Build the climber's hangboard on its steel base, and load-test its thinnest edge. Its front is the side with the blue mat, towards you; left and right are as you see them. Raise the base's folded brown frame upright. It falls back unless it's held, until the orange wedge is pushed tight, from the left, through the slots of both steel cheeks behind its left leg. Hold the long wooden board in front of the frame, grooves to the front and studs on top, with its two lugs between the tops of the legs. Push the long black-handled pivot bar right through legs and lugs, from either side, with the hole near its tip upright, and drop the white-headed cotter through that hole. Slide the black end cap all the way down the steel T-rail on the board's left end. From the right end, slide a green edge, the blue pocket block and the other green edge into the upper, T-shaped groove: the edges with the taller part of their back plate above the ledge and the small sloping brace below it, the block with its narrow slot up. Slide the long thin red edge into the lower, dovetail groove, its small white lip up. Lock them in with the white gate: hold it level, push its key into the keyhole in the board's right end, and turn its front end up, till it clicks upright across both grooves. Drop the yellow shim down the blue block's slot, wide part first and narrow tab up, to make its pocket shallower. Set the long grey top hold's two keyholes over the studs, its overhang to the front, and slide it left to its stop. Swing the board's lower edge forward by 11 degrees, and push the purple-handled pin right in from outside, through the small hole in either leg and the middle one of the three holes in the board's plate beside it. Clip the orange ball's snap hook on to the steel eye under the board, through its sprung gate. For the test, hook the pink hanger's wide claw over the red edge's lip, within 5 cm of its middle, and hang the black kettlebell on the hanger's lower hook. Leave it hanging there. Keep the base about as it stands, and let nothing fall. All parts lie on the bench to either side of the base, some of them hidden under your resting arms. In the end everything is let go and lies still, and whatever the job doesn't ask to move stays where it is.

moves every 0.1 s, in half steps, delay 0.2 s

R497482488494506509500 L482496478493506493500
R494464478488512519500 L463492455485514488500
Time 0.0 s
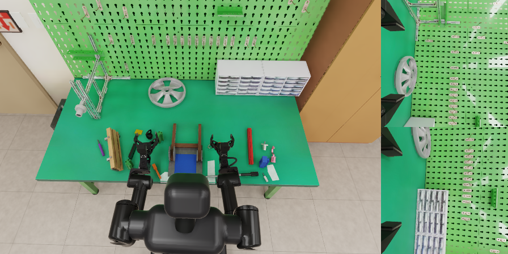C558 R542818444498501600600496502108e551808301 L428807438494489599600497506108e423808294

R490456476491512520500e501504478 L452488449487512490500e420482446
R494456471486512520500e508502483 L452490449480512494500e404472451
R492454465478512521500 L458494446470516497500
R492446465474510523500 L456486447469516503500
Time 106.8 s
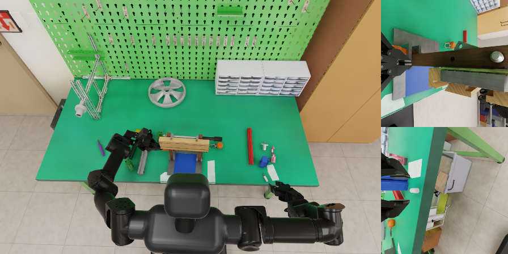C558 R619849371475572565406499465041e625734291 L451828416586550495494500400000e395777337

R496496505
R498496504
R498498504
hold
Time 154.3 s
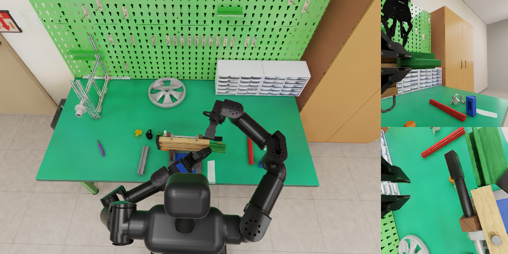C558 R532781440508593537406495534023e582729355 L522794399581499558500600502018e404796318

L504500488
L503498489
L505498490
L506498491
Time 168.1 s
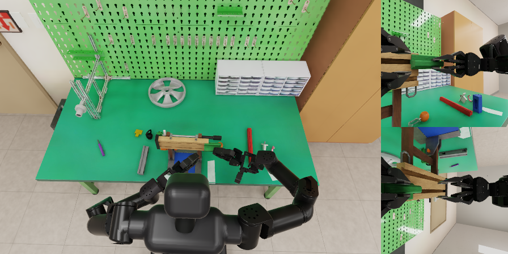C558 R526794398405500531500400499018e615754318 L504794388575497566502600503034e389792303

L485502491
L485502491
L489504493
L493504497
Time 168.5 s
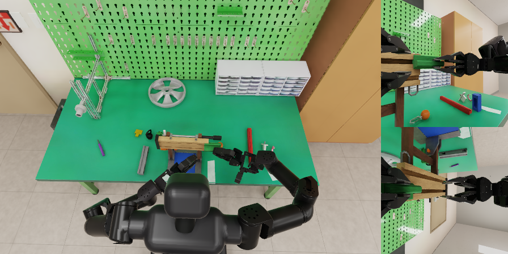C558 R526794398405500531500400499018e615754318 L502794386575497566502600502034e387791302

L496502500
hold
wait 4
R488500500500500500507
R479500501
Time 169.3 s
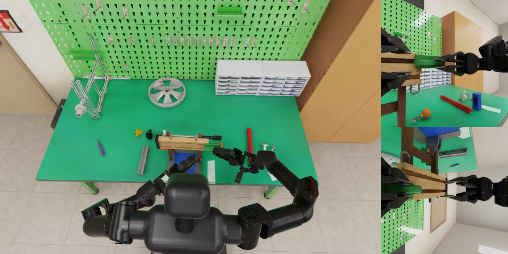C558 R526794398405500531500400499018e615755318 L501795386575497566501600502034e386790301

R482500502
R486502499
R484502501
R481502500
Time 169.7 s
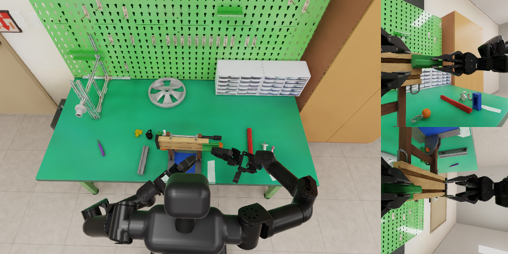C558 R524794398405500531500400499018e615755319 L501795386575497566501600502034e386790301

R486500499
R488500500
R486502499
R486502499
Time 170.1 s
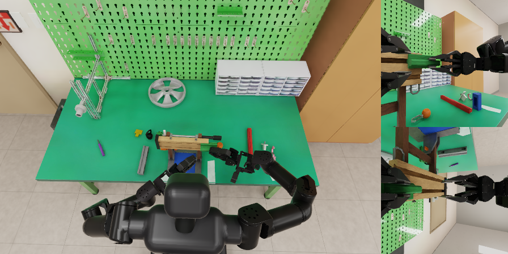C558 R521794398405500531500400499018e614756320 L501795386575497566501600502034e386790301

R493502500
R497500499
hold
hold
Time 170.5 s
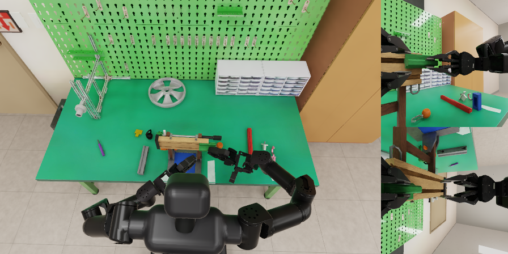C558 R519794398405500531500400499018e614756320 L501795386575497566501600502034e386790301

R477502500
R459502502
R465500500
R473500498
R474502500
R471502499
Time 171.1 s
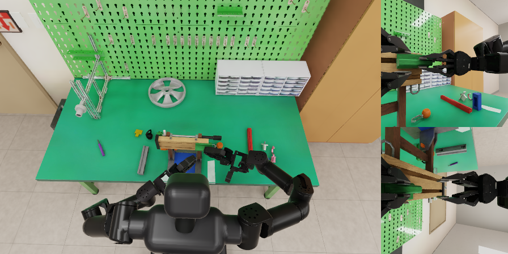C558 R513794398405500531500400499018e613758322 L501795386575497566501600502034e386790301

R477502500
R485500498
R487500498
R486502499
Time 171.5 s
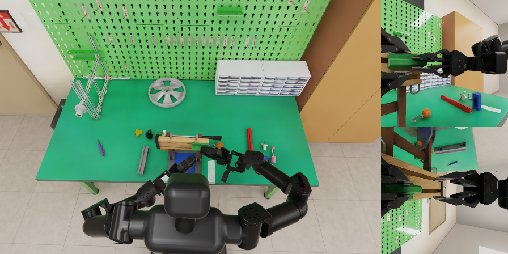C558 R509794399405500531500400499018e611759323 L501795386575497566501600502034e386790301

R483502499
R483502499
R490500499
R494500499
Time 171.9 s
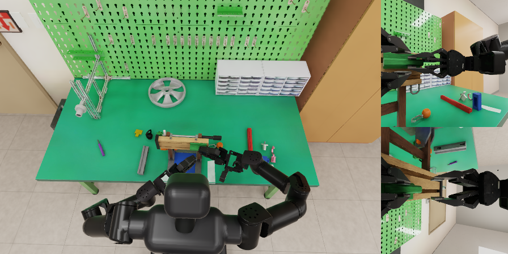C558 R506794399405500531500400499018e611759324 L501795386575497566501600502034e386790301

hold
hold
hold
R499502498500500500514
R499502498500500500512
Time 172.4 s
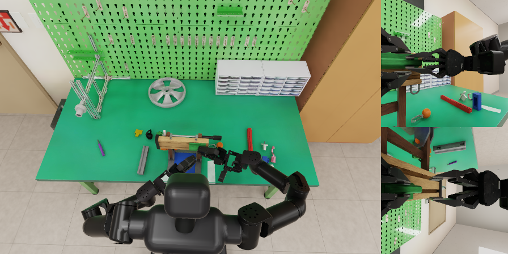C558 R505794399405500531500400499018e610760324 L501795386575497566501600502034e386790301

R500500500500500500509
hold
hold
hold
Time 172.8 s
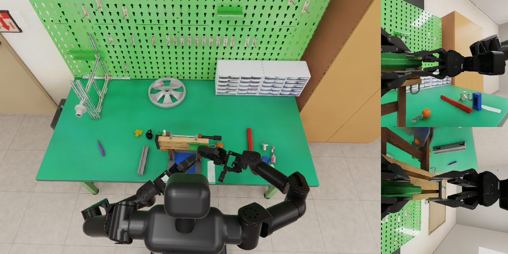C558 R505794399405500531499400499029e610760324 L501795386575497566501600502034e386790301

hold
R522498494
R543498485
R557500486
R556500484
R558512495489510490500
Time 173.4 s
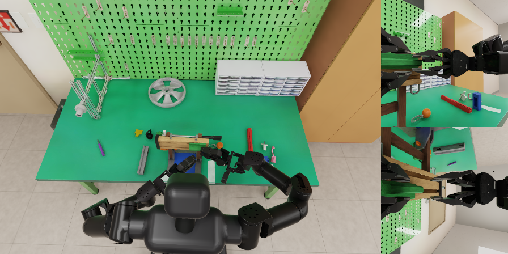C558 R510794397405500531500400499029e613758321 L501795386575497566501600502034e386790301

R562524506478520483500
R561528507476524480506
R561528507476524480506
R560526506477524481507
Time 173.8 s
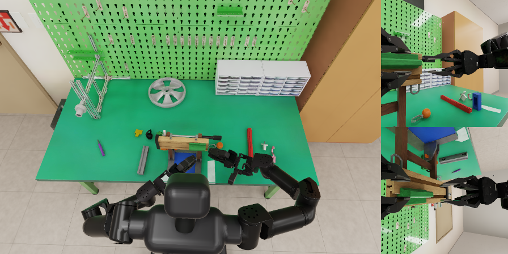C558 R521797397408511539492401509030e617753315 L501795386575497566501600502034e386790301

R561526507476524480500
R560526506476524480505
R558522507477524481500
R558522507477524481500
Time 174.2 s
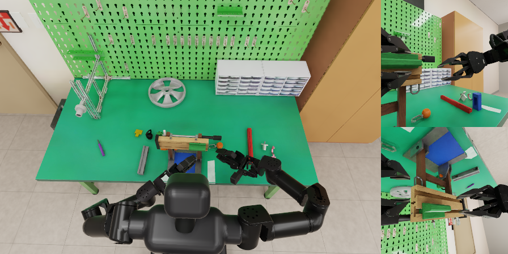C558 R533803398419532550481406530037e621748307 L501795386575497566501600502034e386790301

R559522508477522481500
R557522509477522481505
R558520511477524479505
R556518510479524480506
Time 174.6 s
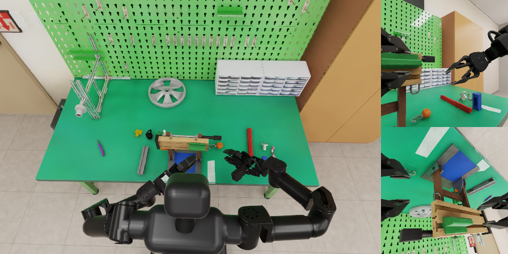C558 R545809400434552554475417550040e623744302 L501795386575497566501600502034e386790301

R556518510477524481500
R556520510477524481505
R554516511479522480500
R553518510479522480505
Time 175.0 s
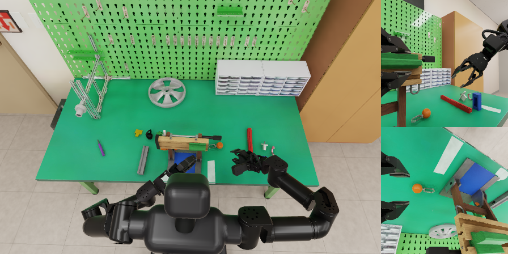C558 R558815401453571553474431568046e624742301 L501795386575497566501600502034e386790301

R551518511477522481500
R551518511477522481505
R553518514480524482500
R553518514480524482505
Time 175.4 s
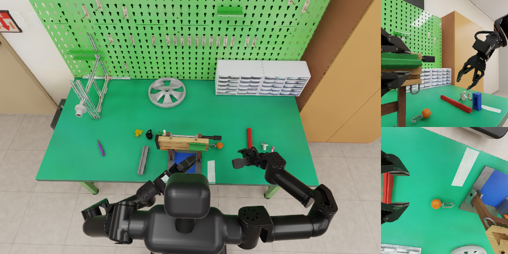C558 R570820402473585545478449583051e623743304 L501795386575497566501600502034e386790301

R552520512477522481500
R552520512477522481500e482530539
R554522511479524480500e480532543
R552530508477524481505
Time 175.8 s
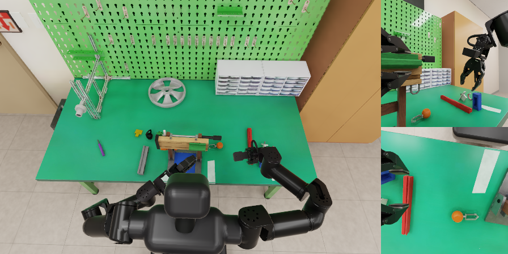C558 R581824404493594533487466593055e620746311 L501795386575497566501600502034e386790301

R551530506474524481505
R530512510487514490500
R523510511490510492500
R535512507485514488500
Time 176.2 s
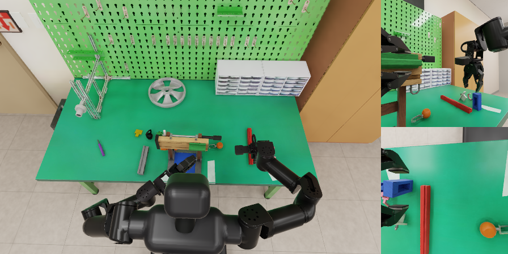C558 R592829405510598517499483599060e616751319 L501795386575497566501600502034e386790301

R532514506485516488500
R516506507493508493500
R515506505494506494505
R518506503493508493505
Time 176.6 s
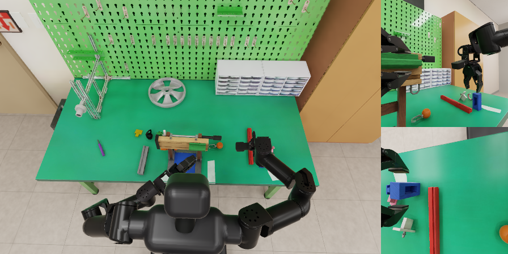C558 R598831406518598507507492599060e612752325 L501795386575497566501600502034e386790301

R519506505493508493500
R515506505494506494500
R515506505495506496500
R514506503495506496500
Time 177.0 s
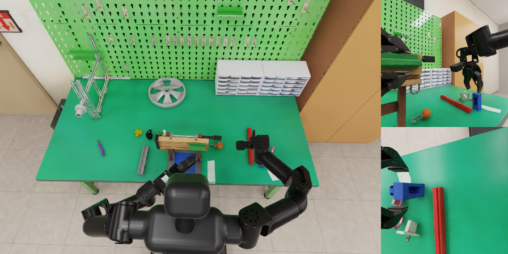C558 R602833407523597501512497599064e610753329 L501795386575497566501600502034e386790301

R515504502494506494500
R510502501495504496500
R504500502
hold
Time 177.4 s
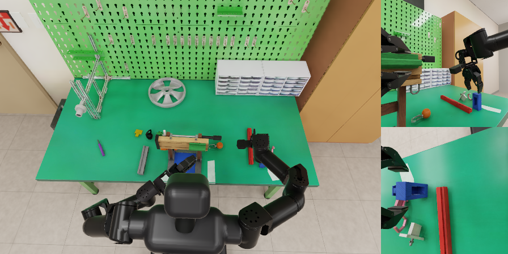C558 R604834407525597496515500599064e608754331 L501795386575497566501600502034e386790301

hold
hold
R512526500
R520554502
R520562495
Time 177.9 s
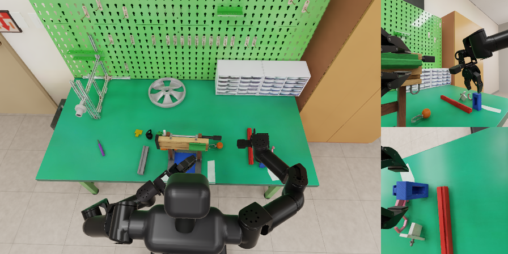C558 R605835408526597497515499599064e607755332 L501795386575497566501600502034e386790301

R515552493
R511544495
R510540496
R504524495499500498464
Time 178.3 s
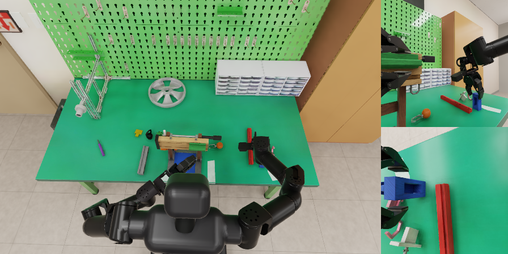C558 R608845408526596496516500599064e605758332 L501795386575497566501600502034e386790301

R501510497499500498464
R499504498500500500473
R499502498500500500488
R501502497500500500488
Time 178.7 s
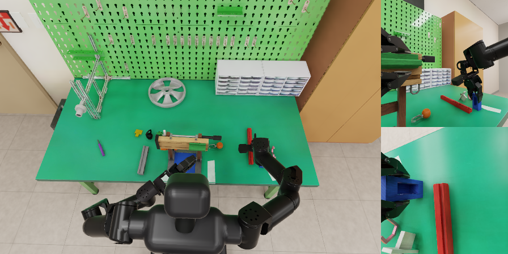C558 R609848407527596496516500599042e604759333 L501795386575497566501600502034e386790301

R501502497500500500488
R502484499
R500464500
R499438503
R497422507
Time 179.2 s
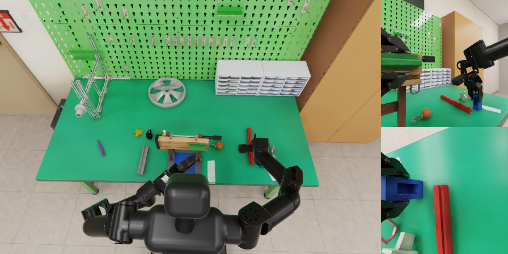C558 R609847407526596495515501599042e605759332 L501795386575497566501600502034e386790301

R500446507
R501476509
R501494502
R501496502
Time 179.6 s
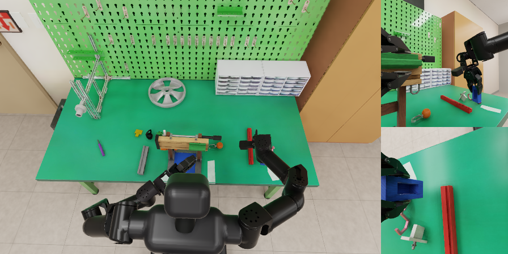C558 R608837407526596495515500599042e608755331 L501795386575497566501600502034e386790301

R501496502
R501496502
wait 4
R486492499507492507490 L493472504500498512500
R468482498517484516490 L485444509501496525500
R472482496516484514490 L486434511504496521500
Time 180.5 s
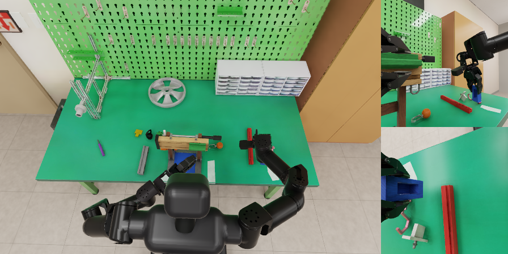C558 R607835407525597498513499599042e609754329 L501795386575502567497600501034e385789302

R472484493515484512490 L487434513504496521500
R464484494518482515490 L485432514502494527500
R472486493516486514490 L487432513505494520500
R469484491517484516490 L489434521506496525500
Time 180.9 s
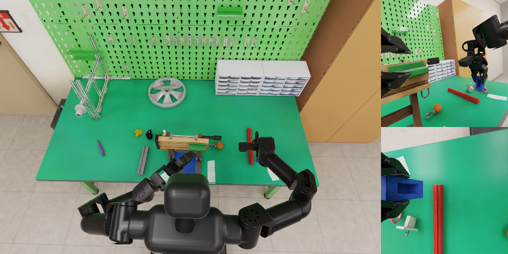C558 R601832408516598511503488599042e614751323 L498785388571514569481598500034e383786306

R461478494522480517490 L488436531504494533500
R474484492513486510490 L496442524507496519500
R476486491513486510490 L505456535506496517500
R459480495520480518490 L506474552502494529500
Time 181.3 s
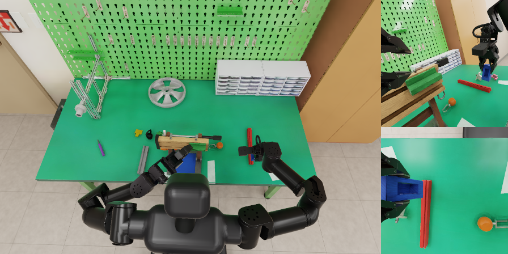C558 R594828407503597525493475597042e619748314 L495774392564526572462593500034e385783316

R461478491520480518490 L513474572506494529500
R470482493517484513490 L520488575506496525500
R472484493515486512490 L521504572503496524500
R470484493516484514490 L522506571502494522500
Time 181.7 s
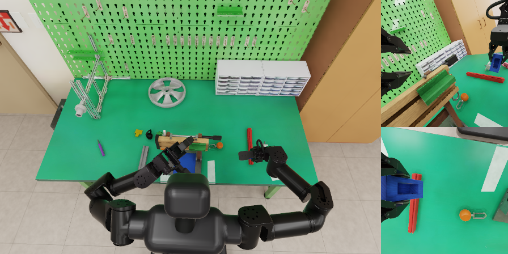C558 R586823406487591539483459590042e622745306 L496771404555537575444583500034e392781330

R472484493516484514490 L522510571502494522500e552490550
R472486493515486512490 L524512570502496522500
R483492496510492508490 L514506545501498513500
R481492495508490509490 L514506545501498513500
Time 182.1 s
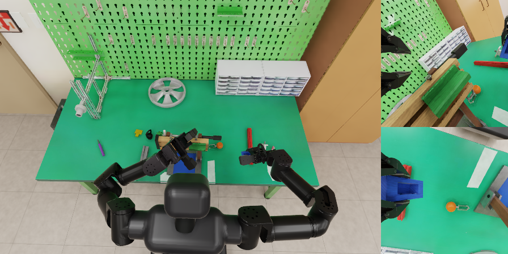C558 R580820406476585546478449583042e623743302 L500773416546544577433574498034e400779339

R474488495512488512490 L519514558502496518500
R472486493515486512490 L524514570502494522500
R482494494510490508490 L516506544502498515500
R478490495513488510490 L508498516
